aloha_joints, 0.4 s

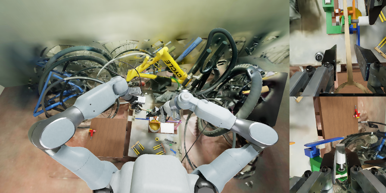R joints -127 -43 96 109 13 37 -36, 381 35 301, -9 71 -70, 3 70 71, 14. L joints 91 64 -55 -100 -85 13 57, 427 84 324, -3 -37 -93, -100 5 1, 27. Camera 79 34 1187, 46 3 -89, 5 -100 -1
[1.587, 1.125, -0.953, -1.750, -1.484, 0.232, 0.994, 0.26, -2.213, -0.750, 1.682, 1.897, 0.225, 0.638, -0.635, 0.14]

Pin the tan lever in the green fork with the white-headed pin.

[1.587, 1.125, -0.953, -1.751, -1.484, 0.232, 0.994, 0.27, -2.246, -0.751, 1.723, 1.876, 0.230, 0.641, -0.669, 0.12]
